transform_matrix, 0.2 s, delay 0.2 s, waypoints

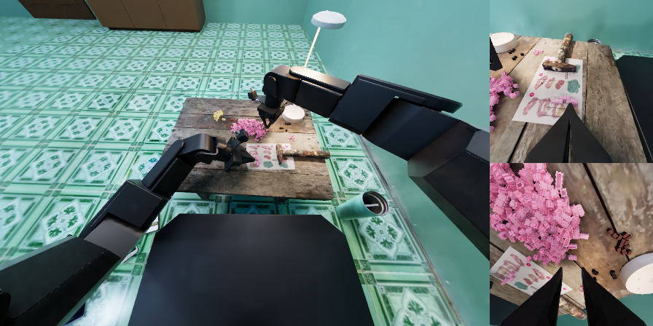R 635 -77 43, -5 -3 -100, 77 -63 -2, 30. L 469 -2 32, 7 -86 -50, -99 -10 4, 0. Base. Camera 218 24 439, 50 -1 -86, 1 -100 1
right matrix: 0.632 0.773 -0.047 0.635 0.773 -0.634 -0.028 -0.077 -0.052 -0.019 -0.998 0.043; gripper: 0.030
left matrix: 0.084 -0.994 0.071 0.469 -0.496 -0.103 -0.862 -0.002 0.864 0.037 -0.501 0.032; gripper: 0.000
base: 0.000 0.000 0.000

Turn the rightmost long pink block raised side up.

right matrix: 0.632 0.773 -0.047 0.640 0.773 -0.634 -0.028 -0.077 -0.052 -0.019 -0.998 0.037; gripper: 0.031
left matrix: 0.092 -0.992 0.088 0.464 -0.499 -0.122 -0.858 -0.001 0.862 0.035 -0.506 0.031
base: -0.001 0.000 0.001
